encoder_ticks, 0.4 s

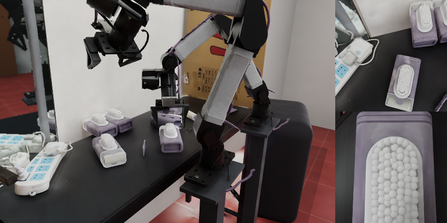R joints 41 119 81 -51 -34 -87, 228 90 65, -35 44 -83, 79 62 -1, 89. L joints 36 71 80 -65 32 44, 283 330 315, 69 -15 -71, -27 -96 -6, 89. Camera -272 868 447, 52 -79 -34, -83 -55 0
2510,3401,2966,1472,1659,1058,89,2461,2855,2953,1306,2410,2544,89

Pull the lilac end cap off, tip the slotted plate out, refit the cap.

2510,3352,3067,1323,1648,1059,90,2461,2855,2953,1307,2410,2544,90
